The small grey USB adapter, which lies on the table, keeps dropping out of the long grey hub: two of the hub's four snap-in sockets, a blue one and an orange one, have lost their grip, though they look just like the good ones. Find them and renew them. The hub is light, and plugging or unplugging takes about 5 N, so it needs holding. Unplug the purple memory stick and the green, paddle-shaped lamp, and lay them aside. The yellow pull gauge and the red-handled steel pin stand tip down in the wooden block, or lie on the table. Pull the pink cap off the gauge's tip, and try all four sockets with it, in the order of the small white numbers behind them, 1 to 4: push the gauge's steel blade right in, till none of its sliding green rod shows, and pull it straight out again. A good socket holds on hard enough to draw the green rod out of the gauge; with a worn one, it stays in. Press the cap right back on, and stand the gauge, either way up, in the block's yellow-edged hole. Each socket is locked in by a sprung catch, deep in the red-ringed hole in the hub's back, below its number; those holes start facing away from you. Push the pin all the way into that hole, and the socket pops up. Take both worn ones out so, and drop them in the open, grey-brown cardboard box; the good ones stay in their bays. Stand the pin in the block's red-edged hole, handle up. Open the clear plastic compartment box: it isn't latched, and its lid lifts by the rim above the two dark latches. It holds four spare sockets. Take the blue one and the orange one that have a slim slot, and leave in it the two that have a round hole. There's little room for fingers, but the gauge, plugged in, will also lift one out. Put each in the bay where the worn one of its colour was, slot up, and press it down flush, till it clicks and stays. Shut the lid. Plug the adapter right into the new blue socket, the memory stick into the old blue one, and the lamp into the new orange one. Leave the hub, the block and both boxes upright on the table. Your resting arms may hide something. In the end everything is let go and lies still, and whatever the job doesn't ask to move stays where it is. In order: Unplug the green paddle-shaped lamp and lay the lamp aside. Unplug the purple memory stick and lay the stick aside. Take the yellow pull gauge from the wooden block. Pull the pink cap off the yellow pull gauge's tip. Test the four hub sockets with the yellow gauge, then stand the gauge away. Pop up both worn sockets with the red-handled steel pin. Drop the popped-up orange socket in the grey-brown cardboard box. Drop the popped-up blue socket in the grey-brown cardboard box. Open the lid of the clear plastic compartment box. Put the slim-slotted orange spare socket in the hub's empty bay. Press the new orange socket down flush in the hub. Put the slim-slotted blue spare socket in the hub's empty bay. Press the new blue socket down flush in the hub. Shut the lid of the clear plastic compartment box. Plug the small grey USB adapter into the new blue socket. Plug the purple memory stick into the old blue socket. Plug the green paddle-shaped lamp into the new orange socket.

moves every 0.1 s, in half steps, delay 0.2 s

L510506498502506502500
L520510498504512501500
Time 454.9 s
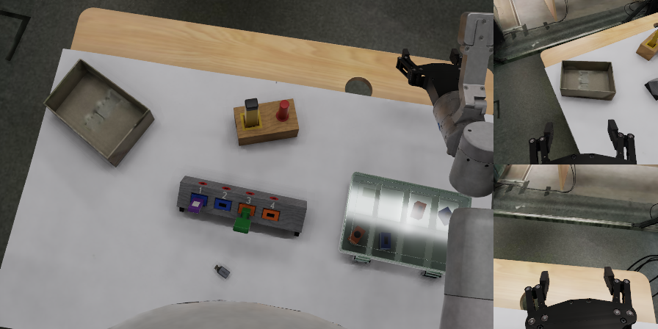C575 R580710352500556583600499501072e573674217 L411683298542561567585499448071e418652183

L536520495509520502500e479474488
L546526494511526504500e473468487
L566538486513538506500
L583542487518546507500
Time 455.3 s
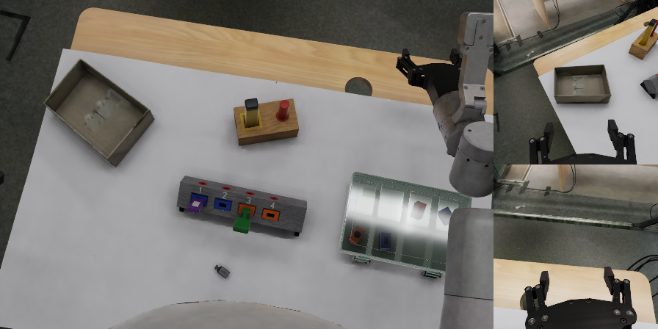C575 R580710352500556583600499501072e573674217 L417685299549557566579504439071e416650183

L597546486521550506500e466486516
L603546487523554506500e454484527
L606552480522556508500
L605548485522556510500
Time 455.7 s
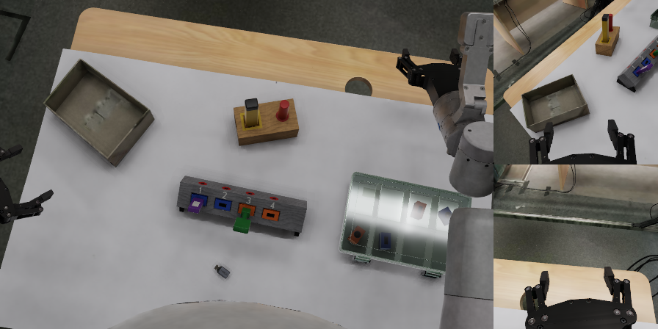C575 R580710352500556583600499501072e573674217 L434693296566551555554519418071e411648185

L605544487524554508500e465512561
L603542487524554508500e466512567
L590540483520550507500
L579532489517542505500
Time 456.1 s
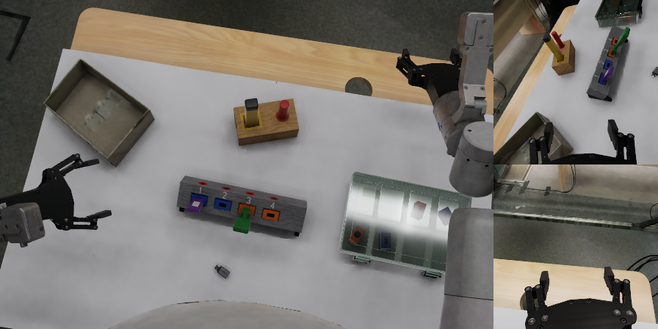C575 R580710352500556583600499501072e573674217 L456703292580549534517536408071e405649194

L564528492515534505500
L554520494513528504500e494512544
L536514495509518502500e490504532
L523512494504512501500
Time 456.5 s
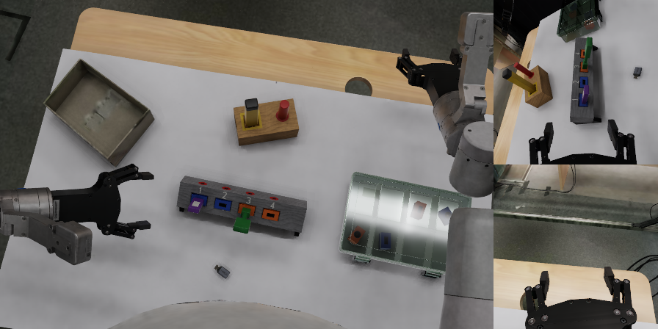C575 R580710352500556583600499501072e573674217 L471709290586549516489548413071e404654205

L511506496502506500500
hold
hold
hold
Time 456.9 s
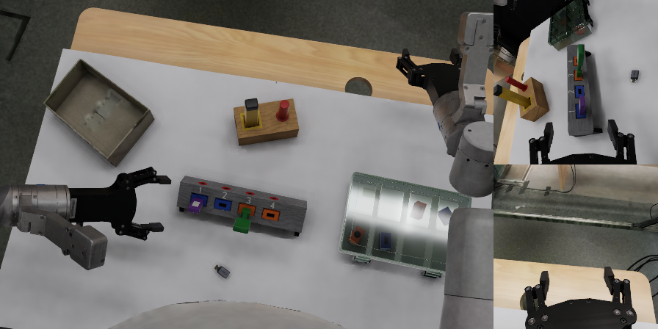C575 R580710352500556583600499501072e573674217 L475711289586549511482550415071e403655209

L505512505500500502488
L510524510500500502488
L520536519500498500491
L525546524
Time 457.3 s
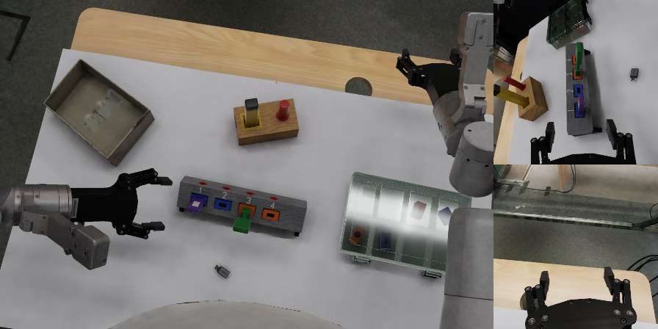C575 R580710352500556583600499501072e573674217 L476713289586550511481550416064e404656210

L524538522
L520530519
L515524516
L515524514
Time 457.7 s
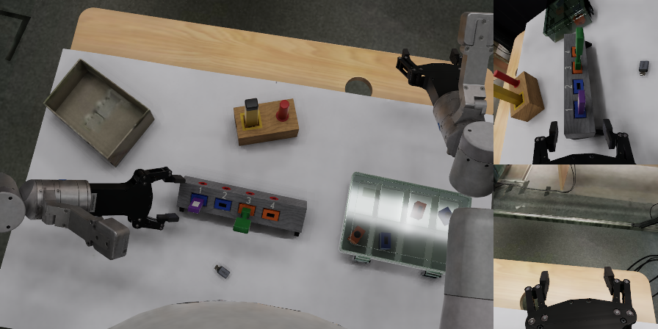C575 R580710352500556583600499501072e573674217 L480721293586550512482550415059e409661214

L512520512
L510518510
L507512507500500498492
L505506505500500498493
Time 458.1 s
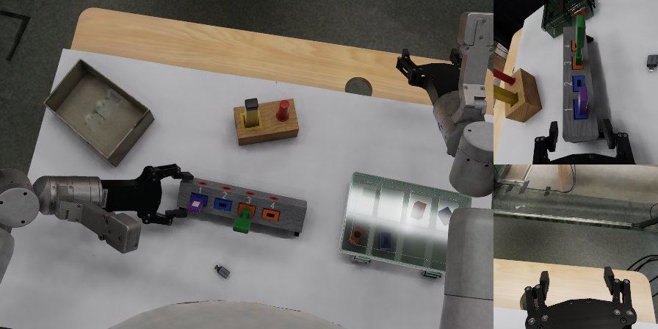C575 R580710352500556583600499501072e573674217 L482725295586550512482550415059e412663217

L502502502500500500495
hold
L500498500500500500460
L500500500500500500460
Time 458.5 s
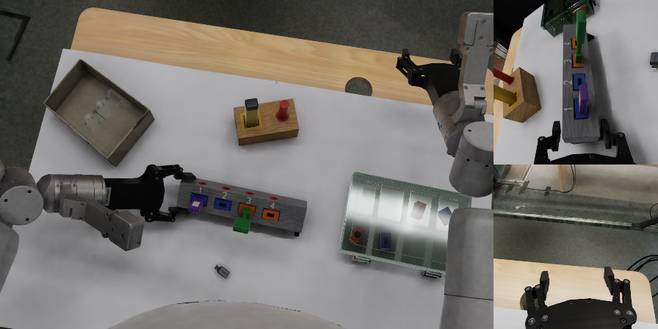C575 R580710352500556583600499501072e573674217 L483727296586550511482550415052e413664218

L500502500500500500460
L500500500500498500460
L500500500500498500460
hold
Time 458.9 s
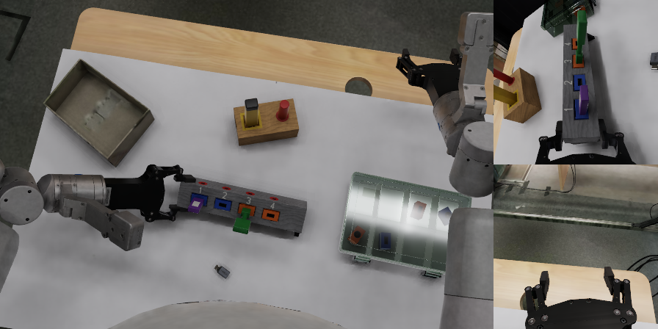C575 R580710352500556583600499501072e573674217 L483726296586550511482550416044e413664218

hold
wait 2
R492498491496498499500 L502494500
R483494483494498499500 L502486498
R467490465487494498500 L505486495500494500490
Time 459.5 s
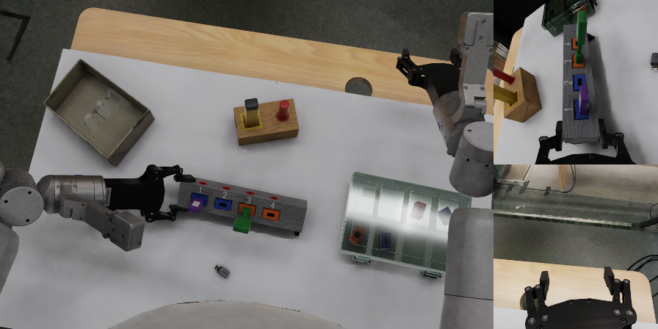C575 R580710351500557582600499501072e573674216 L483726296586550512483550415044e413664217

R457492453483492497500 L509488494500488498490
R439488436479490496500 L519494484500478498490
R429488422473488495500 L527494481502472498490
R424486421473488497500 L536494473502464498490
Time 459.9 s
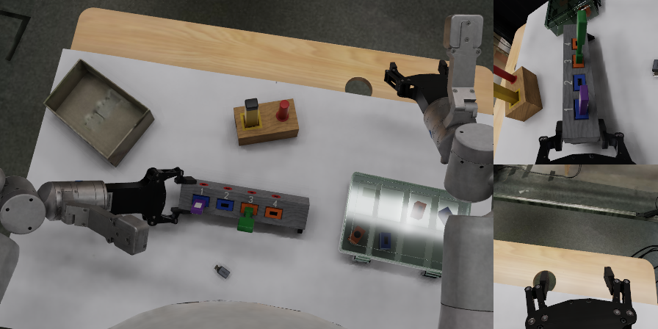C575 R573708344498565576600498505072e573674214 L484725295584551517488550414044e414663212

R427486426475488497500 L538494475500458498490
R435488437479490496500 L536492473499460496490
R451492442477492494500e652448539 L532492478499464496490
R454490427469492487500e645440558 L526494485500472498490
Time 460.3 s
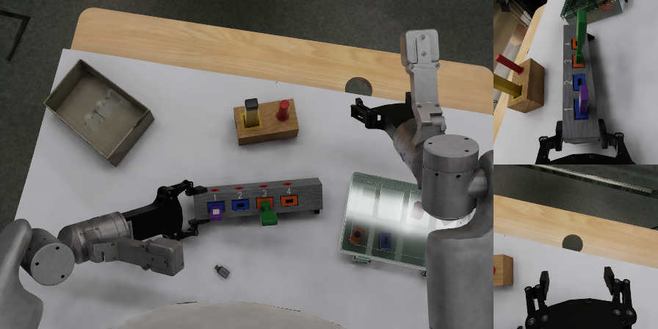C575 R558706329492577564599499514072e574674211 L490725291577551539511550414044e422662195

R437492402463488487500e616444564 L522492488501480496490
R430494385458486483500e583454562 L513496495502488498490
R426496373456484484500e614416597 L508502499
R437496390463484485500e620396608 L504502501
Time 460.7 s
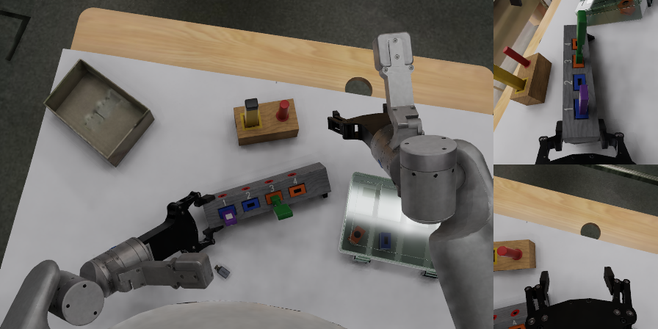C575 R549704322491582556599500516072e590668217 L494725288568550553526550418044e431659184

R466500405468488482500e612384609 L502506502
R488500423474492480500e592372613 L502504502
R495486460487494484500
R474476472490492492500 Le487500505
